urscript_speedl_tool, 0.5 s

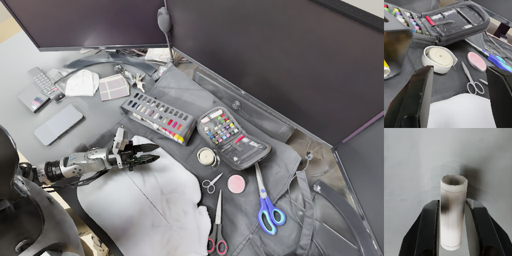R 80 751 -127, -3 100 4, 87 5 -50, 16. L -113 666 264, 99 -2 12, 10 -41 -91, 37. Camera 781, -1 89 46, 100 1 0

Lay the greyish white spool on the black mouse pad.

speedl(in_tool([0.000, 0.000, 0.018, 0.00, -0.01, -0.01]), a=5) # right
rq_move(225) # right
speedl(in_tool([0.000, 0.000, 0.000, 0.00, 0.00, 0.00]), a=5) # left
rq_move(135) # left
